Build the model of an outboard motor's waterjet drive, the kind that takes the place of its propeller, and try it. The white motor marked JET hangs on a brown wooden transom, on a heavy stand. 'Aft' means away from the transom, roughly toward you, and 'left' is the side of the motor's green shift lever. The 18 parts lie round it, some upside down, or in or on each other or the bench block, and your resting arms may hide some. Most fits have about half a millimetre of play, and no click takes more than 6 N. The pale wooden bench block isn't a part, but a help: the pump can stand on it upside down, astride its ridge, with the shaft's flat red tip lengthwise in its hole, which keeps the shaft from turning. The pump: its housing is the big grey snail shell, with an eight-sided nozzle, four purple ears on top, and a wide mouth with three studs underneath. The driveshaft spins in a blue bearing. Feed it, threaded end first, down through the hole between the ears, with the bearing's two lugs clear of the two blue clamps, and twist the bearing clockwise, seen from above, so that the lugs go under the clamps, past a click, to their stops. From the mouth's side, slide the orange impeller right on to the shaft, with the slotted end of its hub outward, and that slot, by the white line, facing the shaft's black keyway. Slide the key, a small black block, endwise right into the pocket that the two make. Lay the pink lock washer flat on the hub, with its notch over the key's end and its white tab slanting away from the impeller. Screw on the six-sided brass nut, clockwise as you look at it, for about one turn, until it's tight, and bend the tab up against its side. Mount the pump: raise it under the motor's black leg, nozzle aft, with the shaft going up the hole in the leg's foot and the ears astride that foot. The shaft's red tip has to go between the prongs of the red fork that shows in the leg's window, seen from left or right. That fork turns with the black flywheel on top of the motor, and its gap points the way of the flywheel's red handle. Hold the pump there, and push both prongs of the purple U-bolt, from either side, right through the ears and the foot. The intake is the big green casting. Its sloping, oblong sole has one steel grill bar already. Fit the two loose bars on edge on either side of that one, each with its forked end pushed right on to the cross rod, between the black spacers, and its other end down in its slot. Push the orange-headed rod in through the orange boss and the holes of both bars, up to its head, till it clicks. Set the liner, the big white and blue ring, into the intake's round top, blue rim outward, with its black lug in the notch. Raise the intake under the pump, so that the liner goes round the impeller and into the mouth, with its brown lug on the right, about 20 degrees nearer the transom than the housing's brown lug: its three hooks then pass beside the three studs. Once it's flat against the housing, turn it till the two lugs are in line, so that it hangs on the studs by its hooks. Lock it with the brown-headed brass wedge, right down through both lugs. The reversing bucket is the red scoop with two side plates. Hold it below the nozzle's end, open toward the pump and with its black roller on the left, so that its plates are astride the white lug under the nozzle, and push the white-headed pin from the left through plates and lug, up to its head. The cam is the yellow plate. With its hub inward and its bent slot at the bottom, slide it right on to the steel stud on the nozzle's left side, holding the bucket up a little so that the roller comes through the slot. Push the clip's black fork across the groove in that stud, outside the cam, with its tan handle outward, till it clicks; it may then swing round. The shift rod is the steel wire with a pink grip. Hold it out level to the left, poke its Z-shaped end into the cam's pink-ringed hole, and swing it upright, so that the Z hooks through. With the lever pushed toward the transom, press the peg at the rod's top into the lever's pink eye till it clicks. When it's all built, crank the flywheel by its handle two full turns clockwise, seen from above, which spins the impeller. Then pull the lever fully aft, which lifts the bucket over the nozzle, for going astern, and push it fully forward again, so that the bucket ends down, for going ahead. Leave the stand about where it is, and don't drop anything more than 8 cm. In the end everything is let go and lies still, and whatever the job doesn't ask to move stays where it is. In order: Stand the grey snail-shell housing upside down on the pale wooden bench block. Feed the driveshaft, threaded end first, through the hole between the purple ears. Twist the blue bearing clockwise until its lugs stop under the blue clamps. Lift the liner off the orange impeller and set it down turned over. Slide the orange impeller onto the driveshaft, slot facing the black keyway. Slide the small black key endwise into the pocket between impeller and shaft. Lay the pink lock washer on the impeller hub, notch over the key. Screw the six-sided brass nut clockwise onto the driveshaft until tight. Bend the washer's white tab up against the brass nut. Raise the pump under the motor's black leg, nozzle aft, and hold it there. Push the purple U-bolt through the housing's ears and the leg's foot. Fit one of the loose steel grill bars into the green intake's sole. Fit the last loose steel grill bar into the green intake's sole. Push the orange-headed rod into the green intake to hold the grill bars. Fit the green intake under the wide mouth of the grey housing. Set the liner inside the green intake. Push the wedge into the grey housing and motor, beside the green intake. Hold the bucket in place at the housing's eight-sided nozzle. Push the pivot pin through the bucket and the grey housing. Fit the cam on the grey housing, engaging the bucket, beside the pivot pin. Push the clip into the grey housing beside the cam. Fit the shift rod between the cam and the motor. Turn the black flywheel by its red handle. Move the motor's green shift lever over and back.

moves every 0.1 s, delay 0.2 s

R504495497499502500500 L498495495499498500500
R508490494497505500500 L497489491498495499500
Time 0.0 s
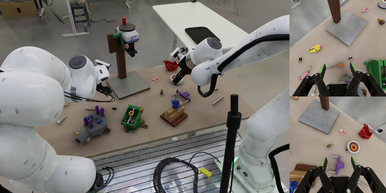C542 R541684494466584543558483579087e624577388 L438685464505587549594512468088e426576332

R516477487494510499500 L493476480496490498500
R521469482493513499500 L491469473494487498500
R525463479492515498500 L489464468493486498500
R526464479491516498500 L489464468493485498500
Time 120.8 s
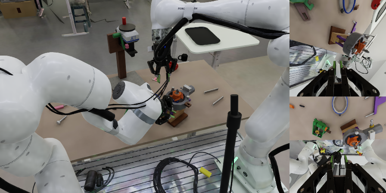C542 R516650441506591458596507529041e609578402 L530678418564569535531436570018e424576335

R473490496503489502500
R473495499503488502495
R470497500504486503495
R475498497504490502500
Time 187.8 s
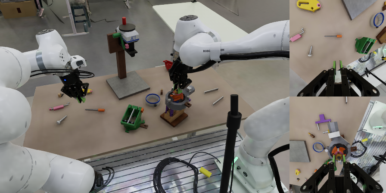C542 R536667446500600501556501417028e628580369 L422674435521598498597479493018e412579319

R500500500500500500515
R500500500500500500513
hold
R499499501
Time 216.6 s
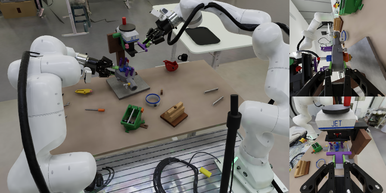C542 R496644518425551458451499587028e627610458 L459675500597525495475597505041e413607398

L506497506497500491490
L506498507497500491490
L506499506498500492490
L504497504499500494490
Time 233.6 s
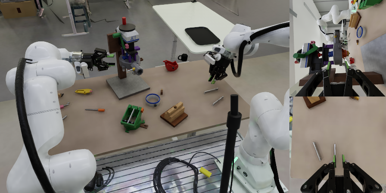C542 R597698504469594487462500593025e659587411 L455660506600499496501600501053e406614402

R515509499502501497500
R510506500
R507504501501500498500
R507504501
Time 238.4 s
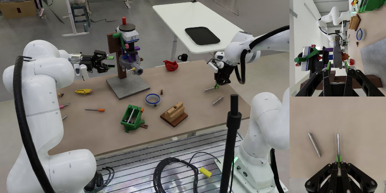C542 R606707502476597492464499593005e656585410 L455661499600499495501600500053e406610398

R481480490502496498495 L502505469
R477477488502496498495 L501506465499500500500
R478480488502495498495 L502505467
R476483486502495498495 L504506469500501500500
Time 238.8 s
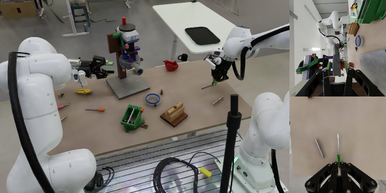C542 R599698499478597492459498591005e658585405 L455662487600499495501600500053e407602392

R472483485502495498495 L506507467
R471485486502494498495 L507507471500502500500
R472487486502494498495 L510508474
R471488486503494497495 L513510478
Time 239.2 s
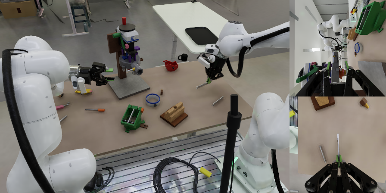C542 R588691494482598493452497588005e658585402 L457664475600499494501600499053e409596386

R483493492502497498495 L509507486
R482494491501497499495 L506504492500501501500
R478493489502495499495 L506503496
R466490484503493498495 L509506494
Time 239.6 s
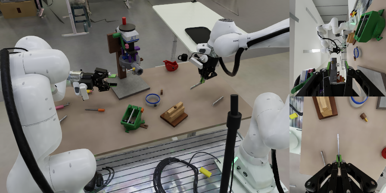C542 R578687489485599495446496584005e657584402 L461667468600498492502600499053e410594384

R481495491502497498495e490496500 L506505495
R484497493501497498495e489495500 L502502498
R477494491502495498495
R464492484503493498495
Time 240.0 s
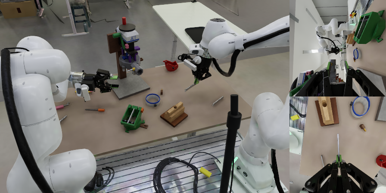C542 R568684484488599497440495580005e654583402 L463669466600499491501600499053e411594384

R480496491501496498495
R483496493501497499495
R477494491502495499495
R465493484502493498495
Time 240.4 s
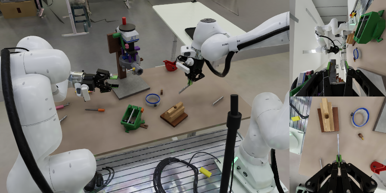C542 R558682479491600499434495575005e649581403 L463669467600499491501600499053e411594384

R479497492501497498495
R482496494501497498495
R477495490502495498495
R465494484503493498495
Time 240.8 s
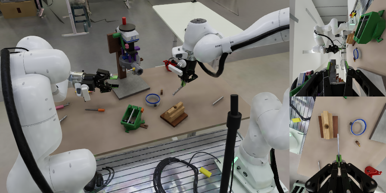C542 R548681474493600501429495570005e643580405 L463669466600499491501600499053e411593383

R478497492502497498495
R482496494501497499495
R477495490501495499495
R466494484502493498495
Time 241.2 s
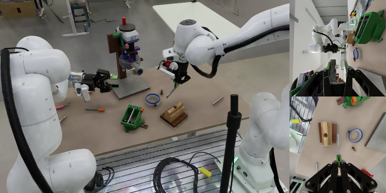C542 R538679469496600504424495565005e637579405 L463669466600499491501600499053e411593383

R478497491502496498495
R481497494502497498495
R477496490502495498495
R466496484502493497495
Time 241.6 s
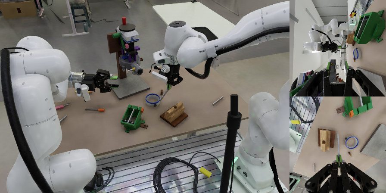C542 R528678464498600506419495559005e630578405 L463669466600499491501600499053e411593383

R478498491501496498495
R482498495501497499495
R477498491502495499495
R465500484503493498495
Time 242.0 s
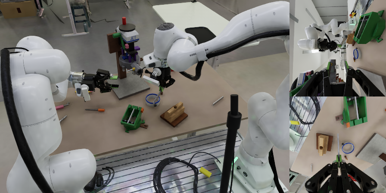C542 R518677460501600508415496552005e620577404 L463669466600499491501600499053e411593383

R477502491502496498495
R482502494501497499495
R478502492501495499495
R466506485502493498495
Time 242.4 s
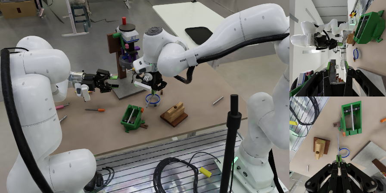C542 R508678455502599512411497546005e611578402 L463669466600499491501600499053e411593383

R477506491502496498495
R484504496501498499495
R487502496501497500495
R482506492501496499495
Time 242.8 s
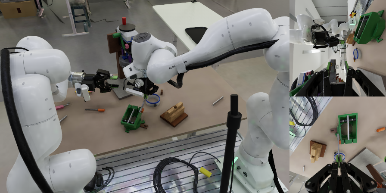C542 R498681450504599514408498540005e602580399 L463669466600499491501600499053e411593383

R483507493502497499495
R488503498
R492500499500499500495
R493502498500498500495
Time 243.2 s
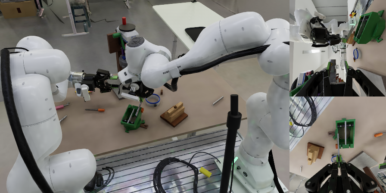C542 R493683447505599516407499536005e597581398 L463669466600499491501600499053e411593383

R493503498
R493502498501499500495
R493501498
R493502498501499499495
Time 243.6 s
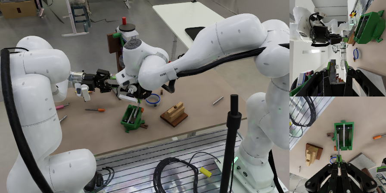C542 R490685446505599516406499534005e594582397 L463669466600499491501600499053e411593383

R495501499
R497499500
R499497501
R500498501
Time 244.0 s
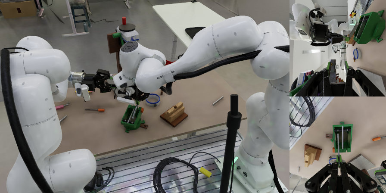C542 R488686445506598517406500533005e592583396 L463669466600499491501600499053e411593383

hold
hold
hold
hold
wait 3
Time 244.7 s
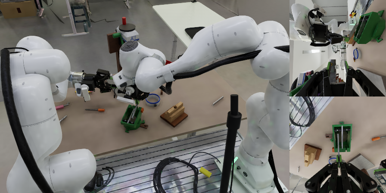C542 R488686445506598517406500533005e592583396 L463669466600499491501600499053e411593383

R500501500
R500503500
R500506500501499500495
R500508500
R500506501
R500506501
R499506501501500499495
R499507500
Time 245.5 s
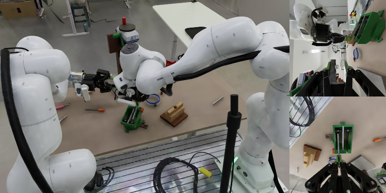C542 R488688445506598517405500532005e591583396 L463669466600499491501600499053e411593383

R498505500
R498502500
R499502500
hold
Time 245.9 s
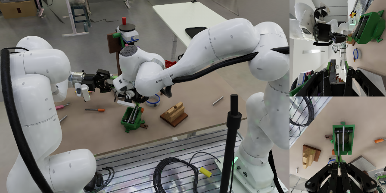C542 R488690445507598518405501532005e590584396 L463669466600499491501600499053e411593383

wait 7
R500500500499500501495
R500501499
R500502497498499502495
R499502495497499502495
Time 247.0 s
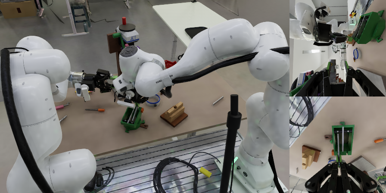C542 R488690445506598518405500532005e590584396 L463669466600499491501600499053e411593383

R499502495
R499502496
R498503494
R498503495
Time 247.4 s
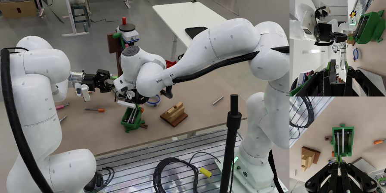C542 R488691444504599516405499531005e590583396 L463669466600499491501600499053e411593383

R499504495
R499505495
R499504497498500500495
R500502499
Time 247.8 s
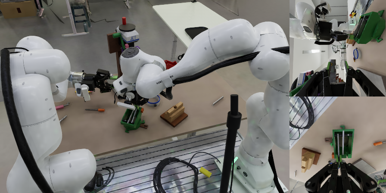C542 R487692442504599516405499531005e590584396 L463669466600499491501600499053e411593383

R499502499
hold
hold
hold
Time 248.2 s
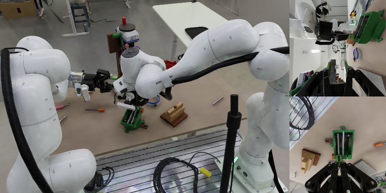C542 R487693442504599514405499531005e590584396 L463669466600499491501600499053e411593383

hold
R500501499499500500495
hold
R501502500498501501495
R501503501497501502495
R501503501497501502495
R501502501498500501495
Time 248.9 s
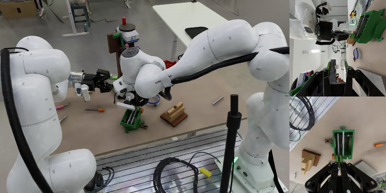C542 R487693442504599512405500532005e589584396 L463669466600499491501600499053e411593383

hold
hold
hold
hold
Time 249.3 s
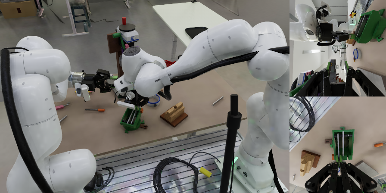C542 R487694442502600510405499533005e589584396 L463669466600499491501600499053e411593383

R500500501499500500514
R500500501499500500505
R500500500500500500505
R501501499
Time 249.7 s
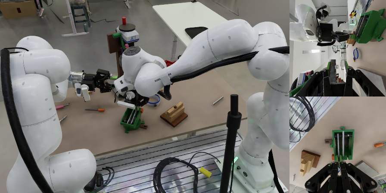C542 R487694442502600509405499533010e589584397 L463669466600499491501600499053e411593383

hold
hold
hold
hold
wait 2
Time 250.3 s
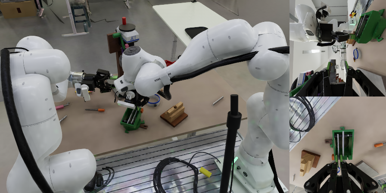C542 R487694442502600509405499532010e590584397 L463669466600499491501600499053e411593383

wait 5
R500496500
R500492499
R502482499 L498499496502503500500
R504474499 L495499493504504500500
R516475504 L489498488507508500500
R527482508 L485498485510511500500
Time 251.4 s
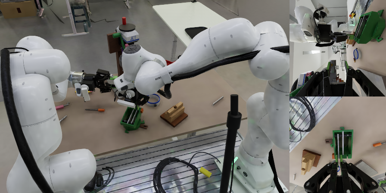C542 R487690441502600509405499532010e592583397 L463668465599499489501600501053e411594383

R535491511 L485498486510511501500
R535494511 L487499489509509501500
R535497511 L488499487509509501500
R520498507 L492500492505506500500
